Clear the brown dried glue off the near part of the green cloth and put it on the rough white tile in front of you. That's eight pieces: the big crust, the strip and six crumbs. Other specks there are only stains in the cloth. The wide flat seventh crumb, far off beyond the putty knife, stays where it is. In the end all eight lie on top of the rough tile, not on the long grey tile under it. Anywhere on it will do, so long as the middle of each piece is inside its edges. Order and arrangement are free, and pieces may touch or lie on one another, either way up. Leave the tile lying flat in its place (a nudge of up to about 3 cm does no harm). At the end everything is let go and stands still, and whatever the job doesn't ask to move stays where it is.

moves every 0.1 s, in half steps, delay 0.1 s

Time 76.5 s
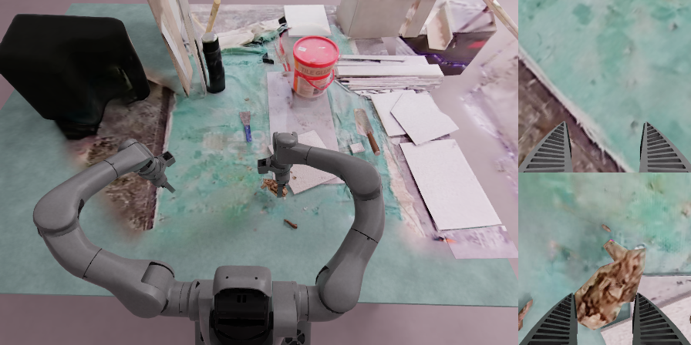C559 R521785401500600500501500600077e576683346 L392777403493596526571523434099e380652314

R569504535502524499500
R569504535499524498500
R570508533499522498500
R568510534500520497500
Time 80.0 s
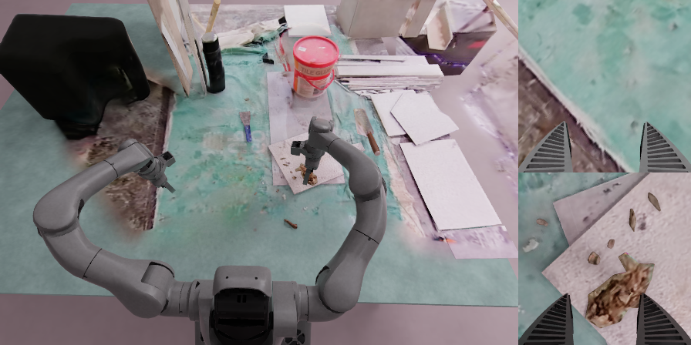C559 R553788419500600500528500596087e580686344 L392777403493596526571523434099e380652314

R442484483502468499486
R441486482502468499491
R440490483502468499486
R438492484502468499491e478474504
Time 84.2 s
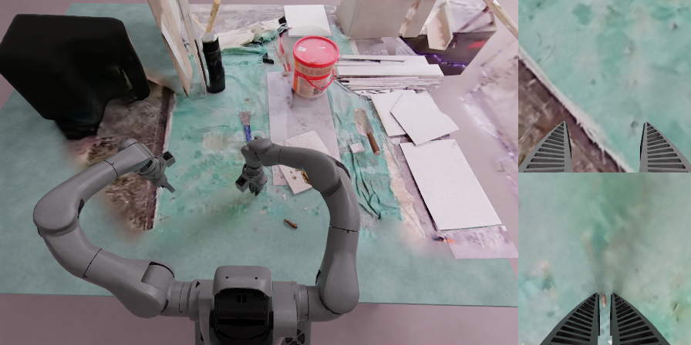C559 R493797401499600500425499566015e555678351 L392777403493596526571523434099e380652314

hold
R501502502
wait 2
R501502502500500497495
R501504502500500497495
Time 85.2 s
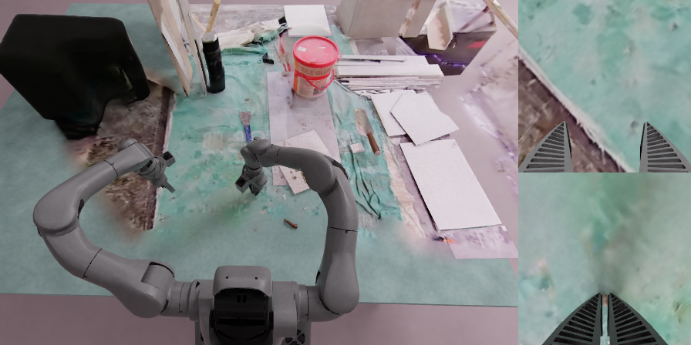C559 R493798401500600500425500566006e554677351 L392777403493596526571523434099e380652314

R505464504
R506442505
R502458506
R498484504500500500508
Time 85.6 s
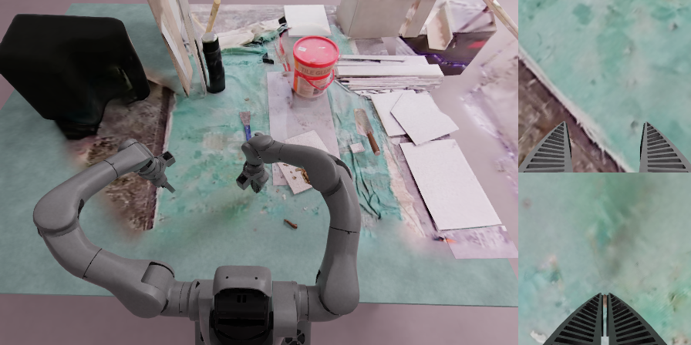C559 R494791401500600500425500566005e555674350 L392777403493596526571523434099e380652314

R497496500
R497498500
hold
hold
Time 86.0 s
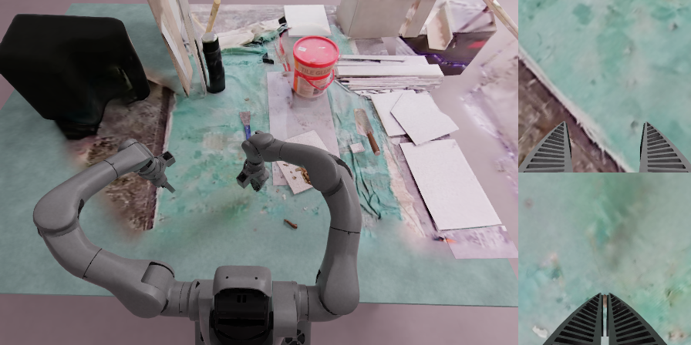C559 R494790402500600500425500567005e555673349 L392777403493596526571523434099e380652314

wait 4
R511494502500506500500
R524488505500512500500
R548482514502520499500
R566480518502526499500
R570480520502530499500
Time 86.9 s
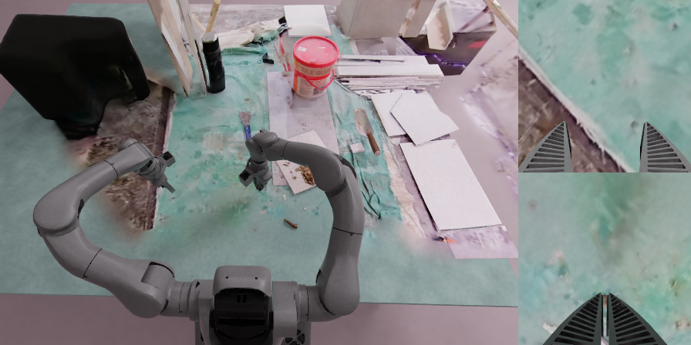C559 R500788402500600499431500573005e558672348 L392777403493596526571523434099e380652314

R570482520503530500500
R572488519503528500500
R572490519502528499500
R572492519502530499500
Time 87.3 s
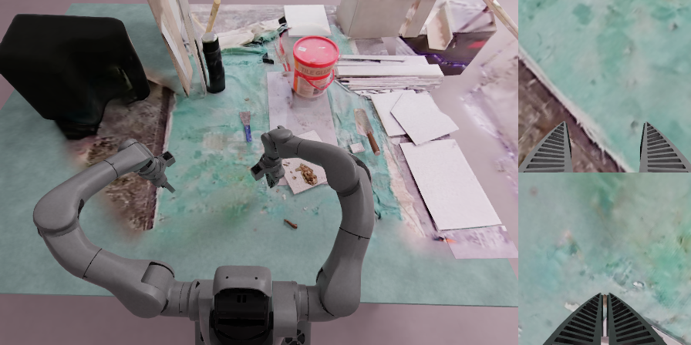C559 R513785405500600500447500584005e566669345 L392777403493596526571523434099e380652314

R572496519502530499500
R573500520502530499500
R572502519502528499500
R570506520503528500500
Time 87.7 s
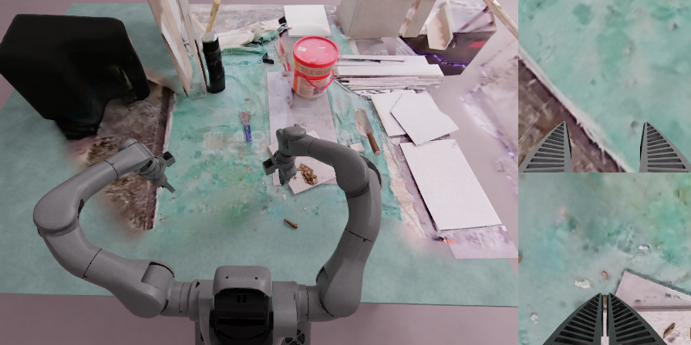C559 R526785407500600499464501593005e572669343 L392777403493596526571523434099e380652314

R563508517503526500500
R545506514502520499500
R536510511502516499500
R534514509502514499500
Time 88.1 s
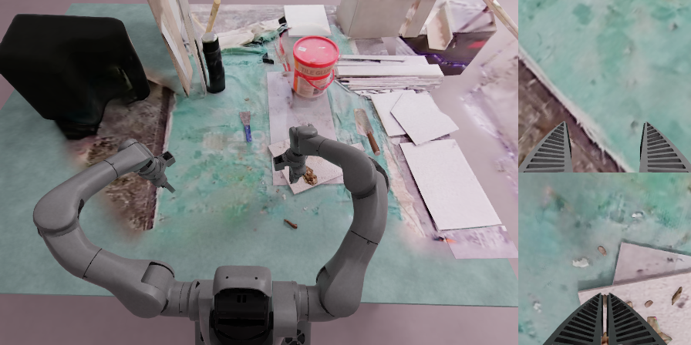C559 R536786409500600500478500598005e577670342 L392777403493596526571523434099e380652314

R533516508500512500500
R525516506500510500500
R521516504500508497500
R518514504500506497500
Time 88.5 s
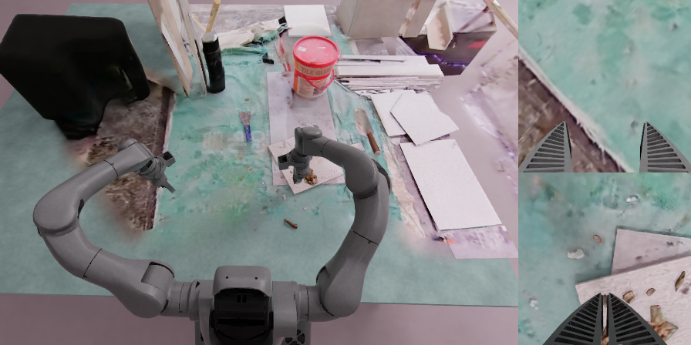C559 R540789410500600500484500599005e578671341 L392777403493596526571523434099e380652314

R514510502
R511510502500504500500
R511512502
R511512502502504499500
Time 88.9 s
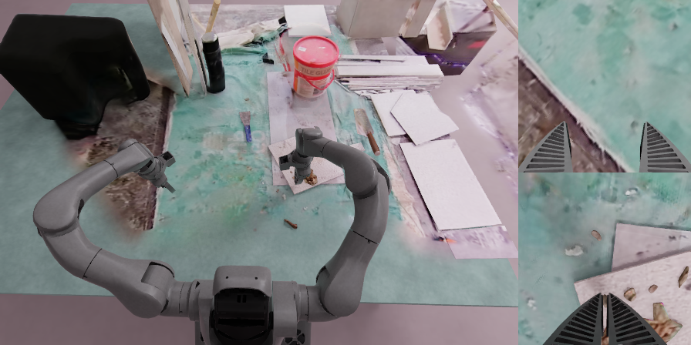C559 R542791410500600500486500599005e578673342 L392777403493596526571523434099e380652314

R510510503502504499516
R508508501499504498516
R508506501499502498510
R507504500
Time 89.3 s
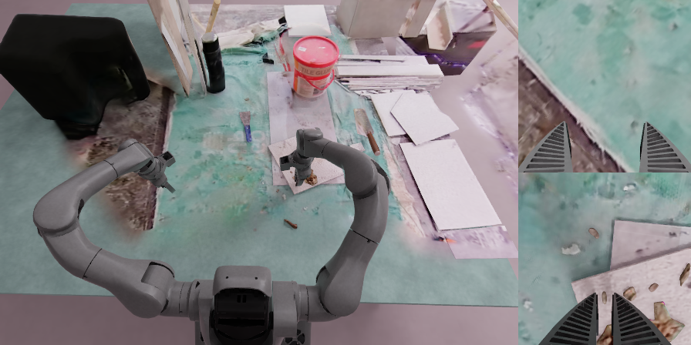C559 R542792411500600500488500599019e579673342 L392777403493596526571523434099e380652314

R504502499
R506502501
R506502501
R504500499
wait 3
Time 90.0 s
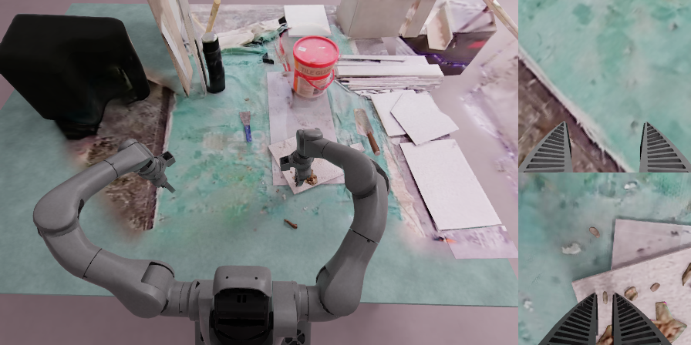C559 R543793411500600500488500599020e579673342 L392777403493596526571523434099e380652314

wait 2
R500488497502506499500
R500474493502510499500
R494464475501516502500
R489460458501520502500
R486466448501522502510
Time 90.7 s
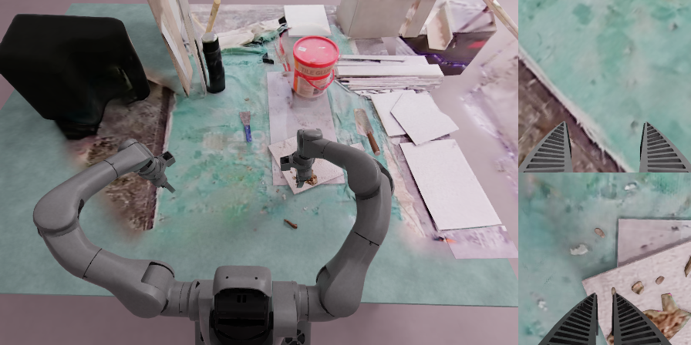C559 R543789406501600499497501600020e580670340 L392777403493596526571523434099e380652314

R485474444501522502510
R487484440503524500512
R487488440502524499508
R490492437500522500511e526506485
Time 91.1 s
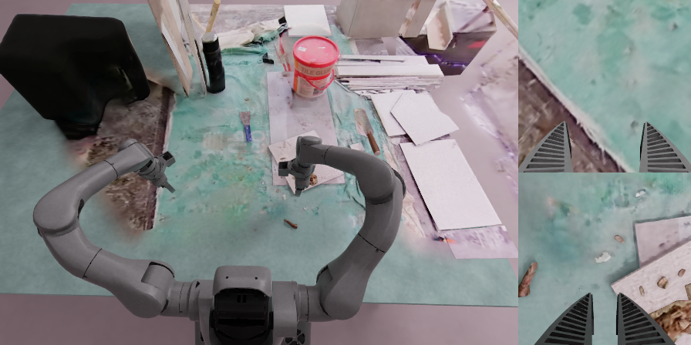C559 R540785394500600500513500599033e583664335 L392777403493596526571523434099e380652314

R489496438500522500508e529514486
R492506433498524501511
R491508432500522500508
R491508434500522500505
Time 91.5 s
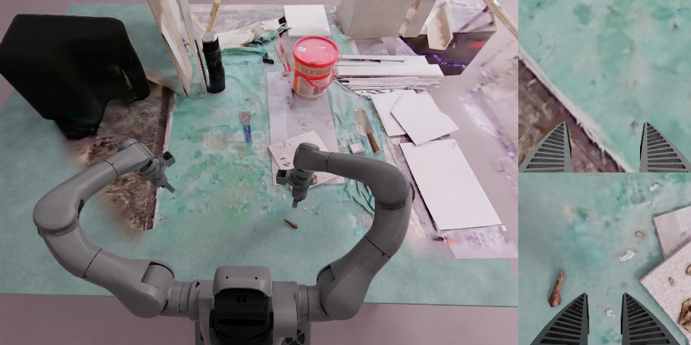C559 R538784381500600500529500596046e588665333 L392777403493596526571523434099e380652314

R491510442500520500500
R494508462500512500500
R496506471500512500500e497482492
R494506472500514500500e494476492
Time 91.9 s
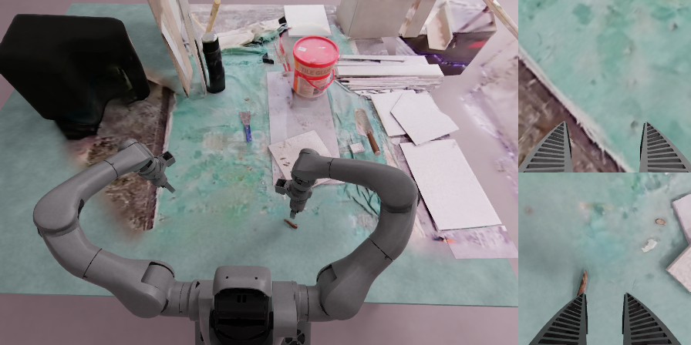C559 R537787370501600500541500591049e590666331 L392777403493596526571523434099e380652314

R488500484503510500500
R488502487501510502500
R490504487501510502500
R491504492501508502500
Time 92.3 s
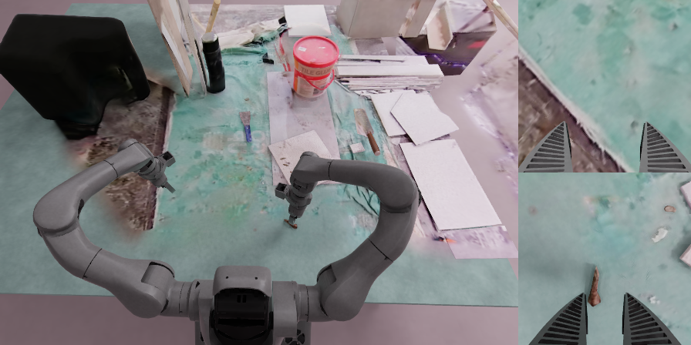C559 R536788365501600499549500587049e590663330 L392777403493596526571523434099e380652314

R492502496
R492502496501504502500e495484494
R491504494e495484494
R490500500504504502500
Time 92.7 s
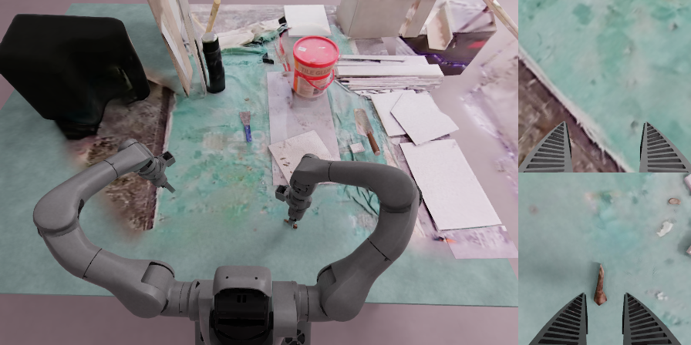C559 R536789363501600499552500585049e589662329 L392777403493596526571523434099e380652314

R492502496
R492502496
R493502500
R494500502
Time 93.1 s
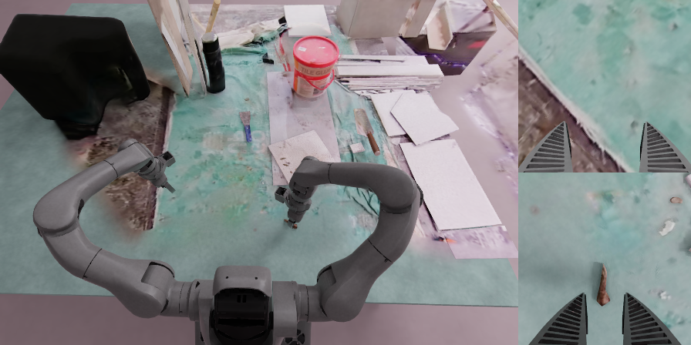C559 R535789361501600500553499585049e589661329 L392777403493596526571523434099e380652314

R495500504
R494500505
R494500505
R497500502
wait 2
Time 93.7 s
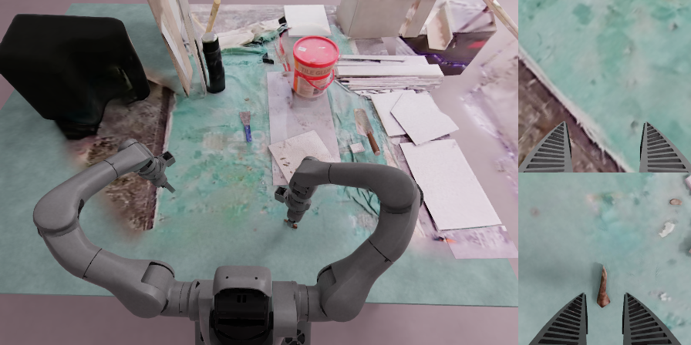C559 R535789362500600500553499585049e589661329 L392777403493596526571523434099e380652314

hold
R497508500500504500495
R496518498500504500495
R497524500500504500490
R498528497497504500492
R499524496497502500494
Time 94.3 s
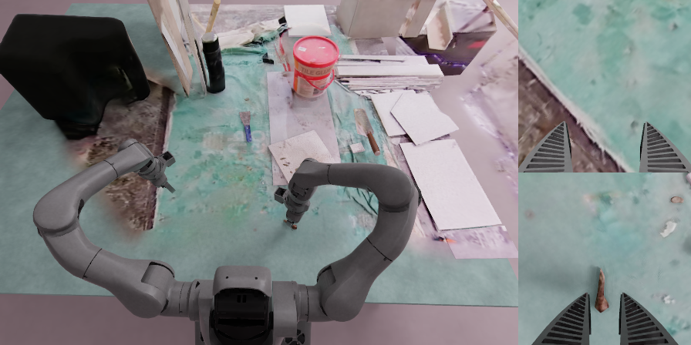C559 R534792362500600501556499583037e589662330 L392777403493596526571523434099e380652314

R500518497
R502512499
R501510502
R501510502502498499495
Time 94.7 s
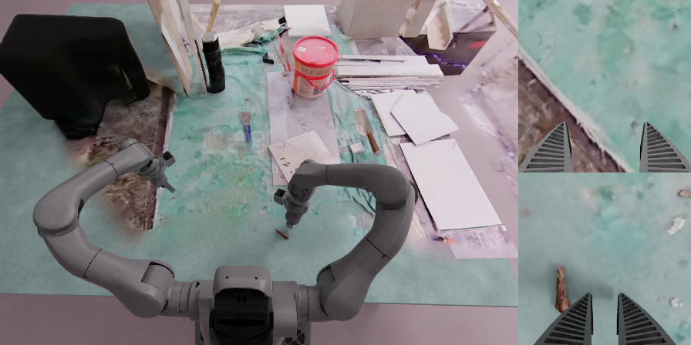C559 R534795361500600499557501582033e588664331 L392777403493596526571523434099e380652314

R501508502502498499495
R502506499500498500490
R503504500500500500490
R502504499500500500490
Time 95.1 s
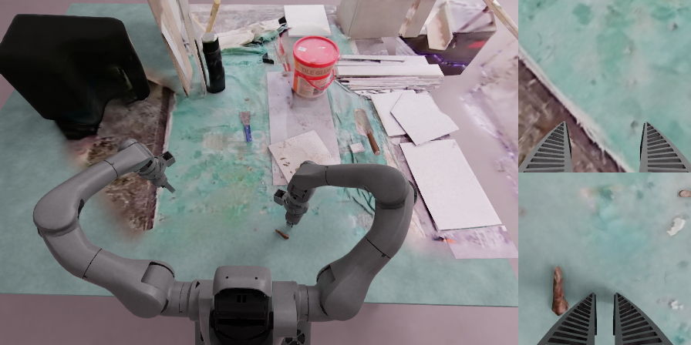C559 R534796362500600500556500583021e588664331 L392777403493596526571523434099e380652314

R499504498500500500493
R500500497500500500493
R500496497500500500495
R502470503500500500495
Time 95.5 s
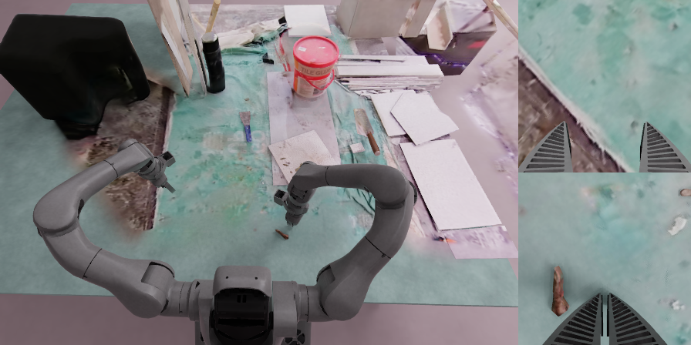C559 R534797361500600500556500583004e588664331 L392777403493596526571523434099e380652314

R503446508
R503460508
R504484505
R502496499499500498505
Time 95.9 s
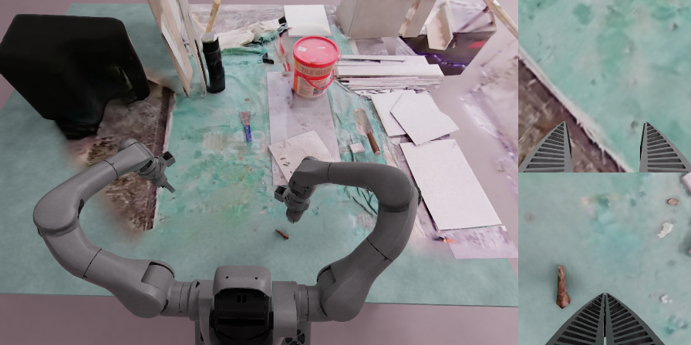C559 R534790363500600500556500583000e589661329 L392777403493596526571523434099e380652314

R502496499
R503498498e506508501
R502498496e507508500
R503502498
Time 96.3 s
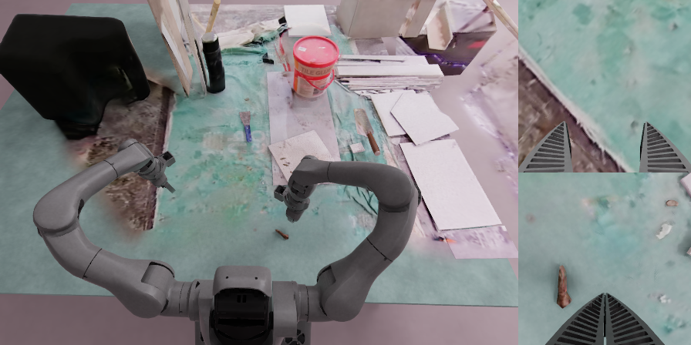C559 R534790363500600500556500583000e589661329 L392777403493596526571523434099e380652314

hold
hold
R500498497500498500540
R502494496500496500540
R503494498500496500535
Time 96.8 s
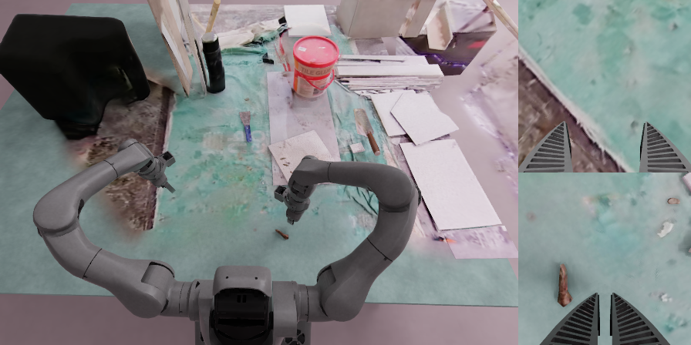C559 R534790362501600500556500583025e589662329 L392777403493596526571523434099e380652314

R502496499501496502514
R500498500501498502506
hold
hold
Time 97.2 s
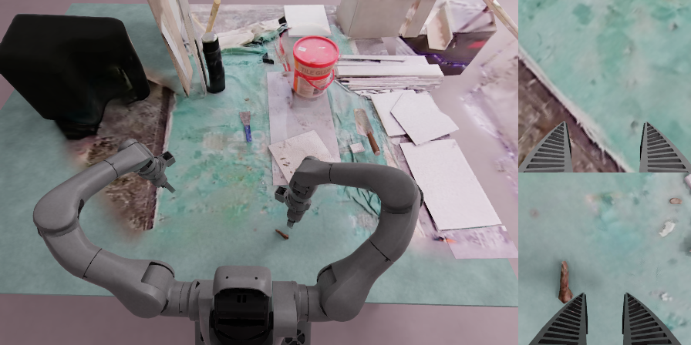C559 R534789362500600500554500584049e590662329 L392777403493596526571523434099e380652314

hold
R492496493
R486494485
R475494474
R468496471
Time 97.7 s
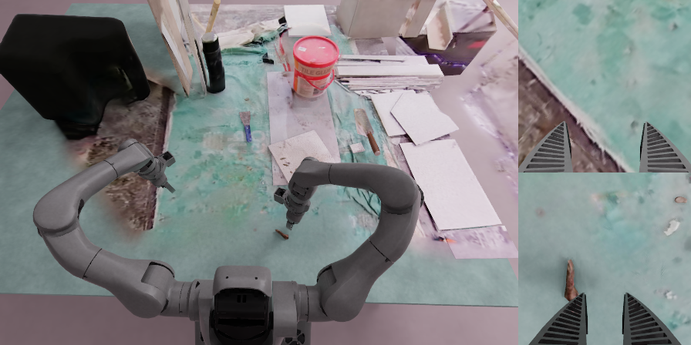C559 R533789359500600499555500584049e590661329 L392777403493596526571523434099e380652314

R476498481
R479498486
R479500486
R483500488
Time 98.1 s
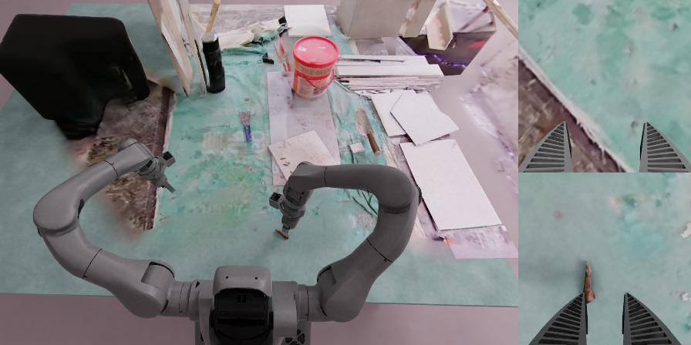C559 R529788354500600499555500584049e587659329 L392777403493596526571523434099e380652314

R486502491
R487502492
R487502492
R490500497
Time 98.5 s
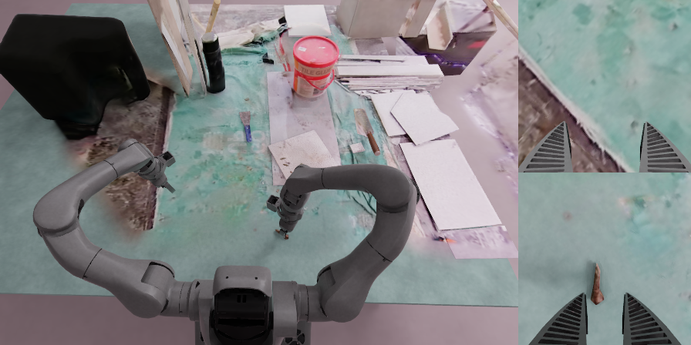C559 R527789351500600499554500584049e586658329 L392777403493596526571523434099e380652314

R490500497
R489502496
R490502497
R493502498
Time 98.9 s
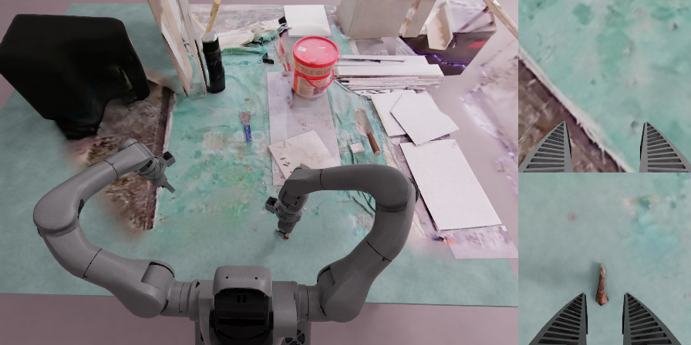C559 R525789350500600500554500584049e585657330 L392777403493596526571523434099e380652314

R493502498
R494502499
R496502501
R497500502
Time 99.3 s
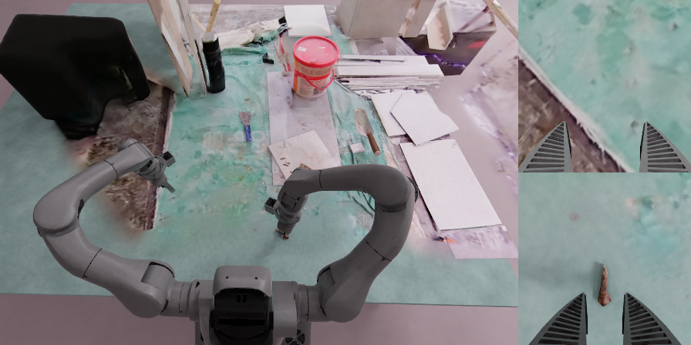C559 R525789350500600500554500584049e585657330 L392777403493596526571523434099e380652314

R497500502
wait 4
R497510500500502500495
R496518501500504500495
R497524500499504498490
R499528498499502498492
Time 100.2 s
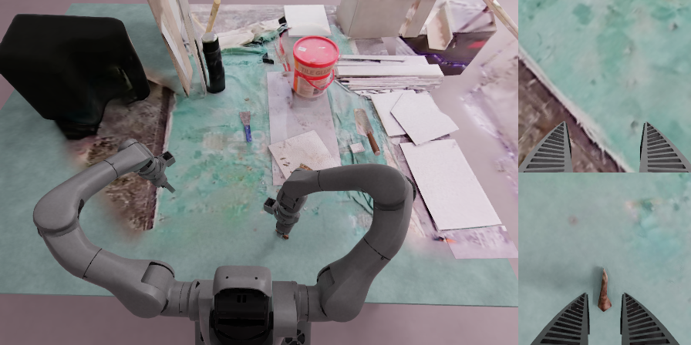C559 R524791350500600500556500583042e584658331 L392777403493596526571523434099e380652314

R500524497500500500494
R503518498
R504514499
R503512500
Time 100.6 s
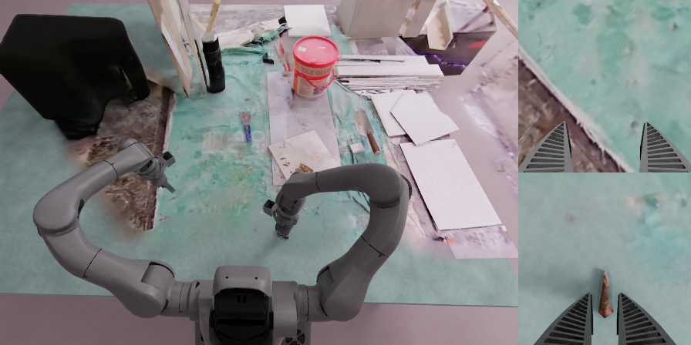C559 R523795350500600500556500583033e583660333 L392777403493596526571523434099e380652314

R502510499499500498495
R503508500499500498495
R503506500500500500490
R502504499500500500490
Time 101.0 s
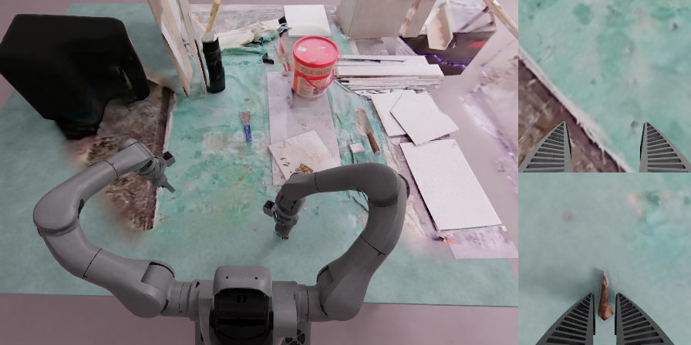C559 R523796350500600500556500583026e583661334 L392777403493596526571523434099e380652314

R503504500500500500490
R503504500500500500493
R503500500500500500493
R503496500500500500495
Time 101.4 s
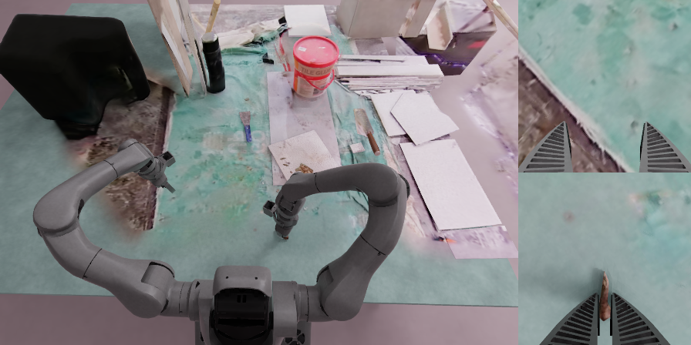C559 R523796350500600500556500583015e583661333 L392777403493596526571523434099e380652314

R504472505500500500495
R505448506500500500505
R504460505
R504484502
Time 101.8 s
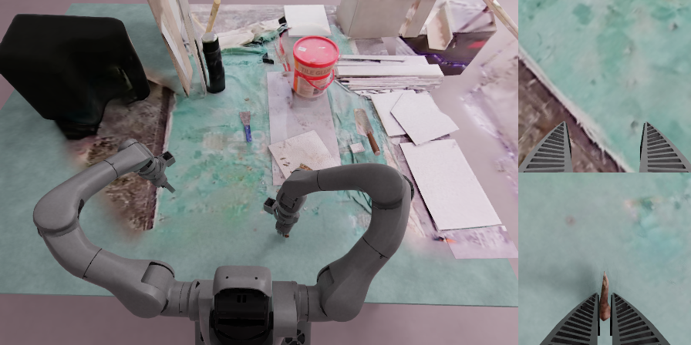C559 R524791351500600500556500583015e584658331 L392777403493596526571523434099e380652314

R503496498
R502498496
R502498496
R502498496
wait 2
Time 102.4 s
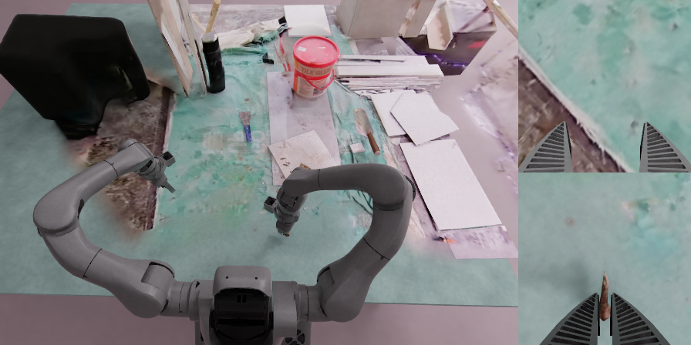C559 R524790351500600500556500583015e584657331 L392777403493596526571523434099e380652314

hold
R508496511
R517492522502498499500
R528488541503496498500
R534488552502494499500
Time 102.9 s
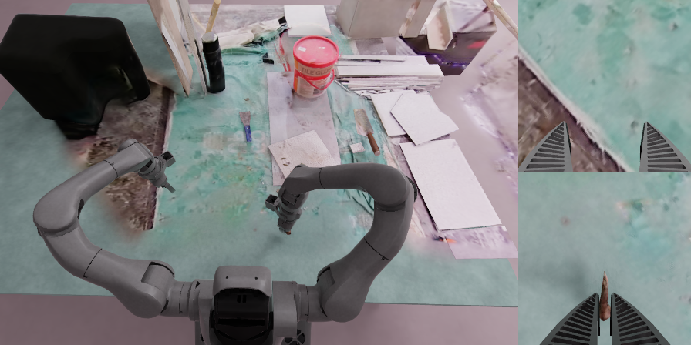C559 R526789354500600500556499583015e585658330 L392777403493596526571523434099e380652314

R539488558502494499500
R541492554502496499500
R541494554502496499500
R539494556503496500500
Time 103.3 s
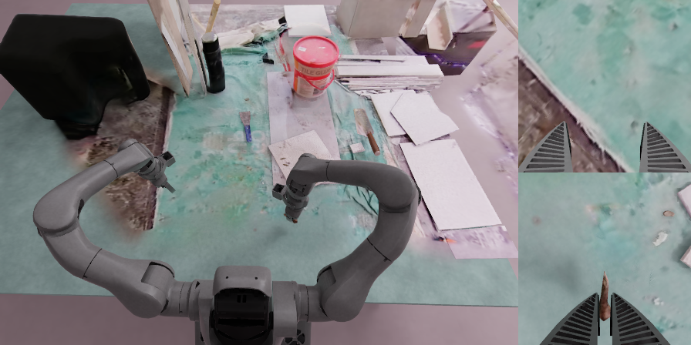C559 R534786366501600502552497586015e588661329 L392777403493596526571523434099e380652314

R539496556503496500500
R540496553502496499500
R540498553502496499500
R539498556502494499500
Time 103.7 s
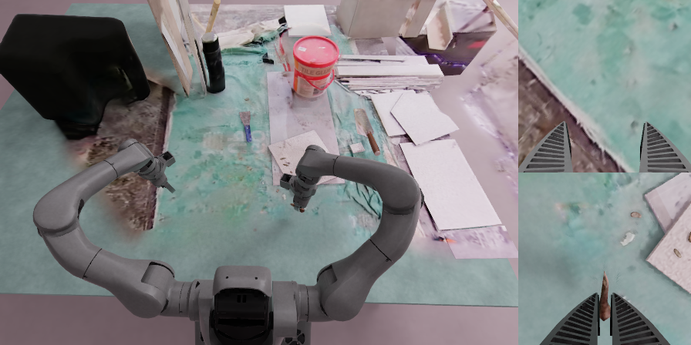C559 R542784377501600504549496587015e591664329 L392777403493596526571523434099e380652314

R539500556e497496502
R538502557503496500500e496496501
R533496563504492499500
R533498560504494499500
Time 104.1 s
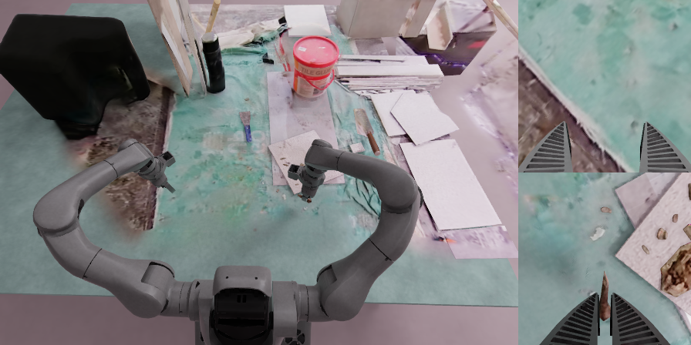C559 R550784388502600505546495589015e591665329 L392777403493596526571523434099e380652314

R536502561504494499500
R536504558503494500500
R535504559503494500500
R536506558502494499500
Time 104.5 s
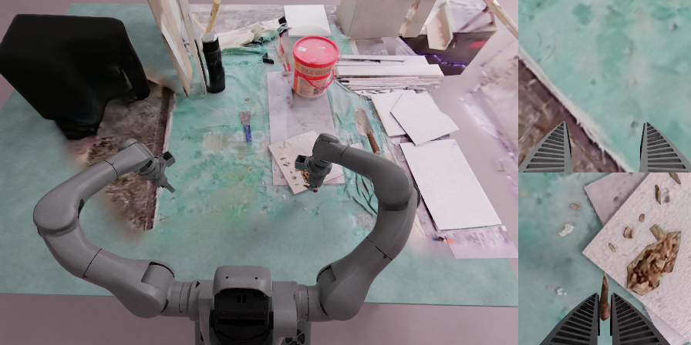C559 R558783401502600508542492590015e590666330 L392777403493596526571523434099e380652314

R536508558502492499500
R536508558503492500500e499532516
R536510558503494500500e499536516
R537516555502494499500
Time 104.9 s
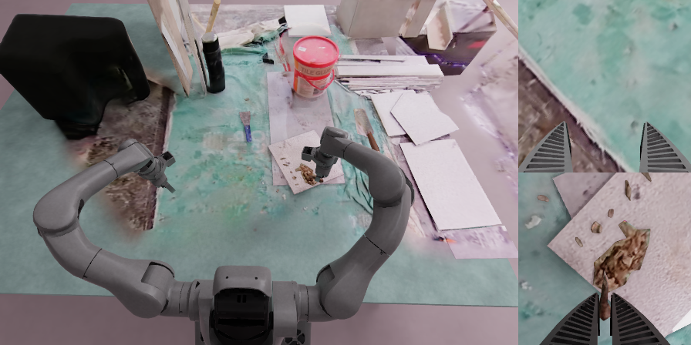C559 R566783413502600509539490592015e589670333 L392777403493596526571523434099e380652314

R535518554502494499500
R530518547502494499500
R524516532
R516516525500494500500
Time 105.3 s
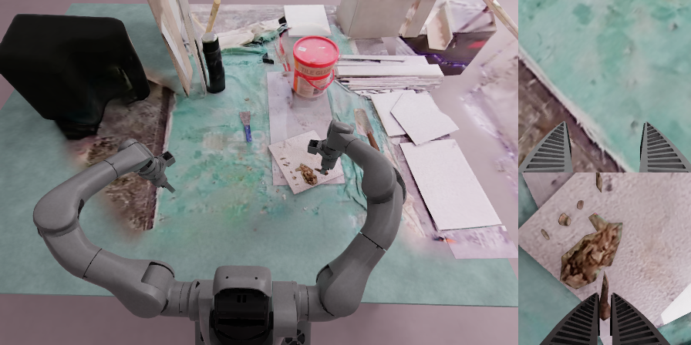C559 R573786424502599511536489593015e587676337 L392777403493596526571523434099e380652314

R518516524
R516516521
R512518516502496499500
R508518511
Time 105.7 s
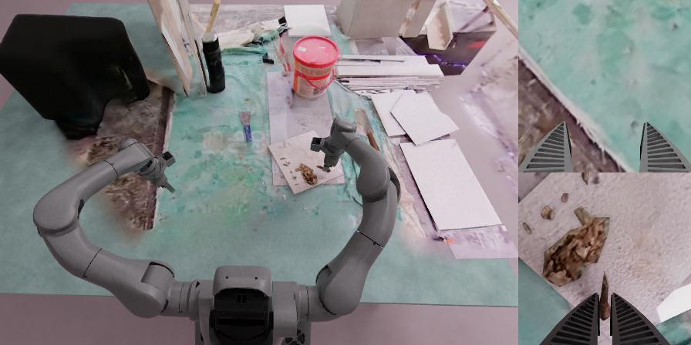C559 R576787428502599511535489593015e586679339 L392777403493596526571523434099e380652314

R506514511
R504510509
R502510506
R501512504
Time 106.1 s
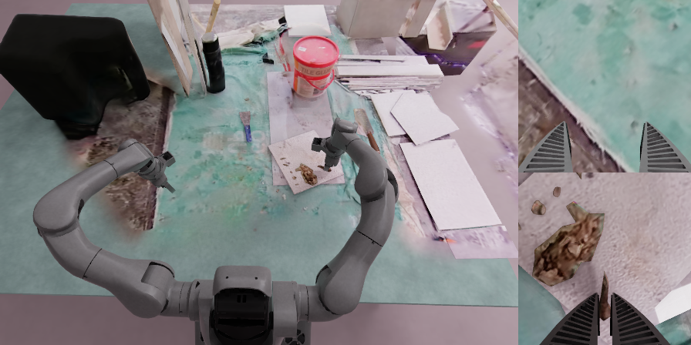C559 R577789429502599512534488593015e586681340 L392777403493596526571523434099e380652314

R501512504
R500512503499496498519
R498510501499496498519
R496508501500498500512
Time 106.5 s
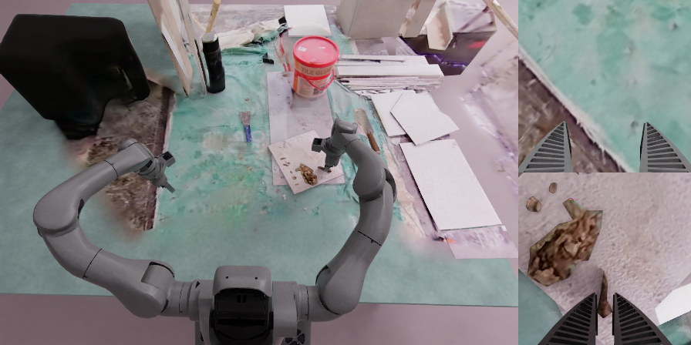C559 R578791430502599512534488593026e585683340 L392777403493596526571523434099e380652314

R498504501
hold
hold
hold
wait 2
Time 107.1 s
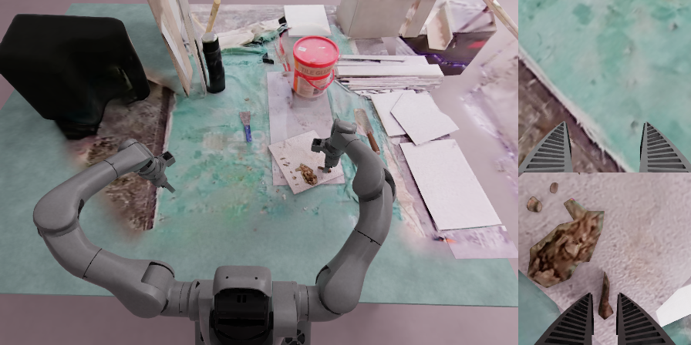C559 R577792430502599511533488594032e585683340 L392777403493596526571523434099e380652314

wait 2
R496488498499492498500
R491476494499486498500
R470468487499478498500
R456464481497472500500
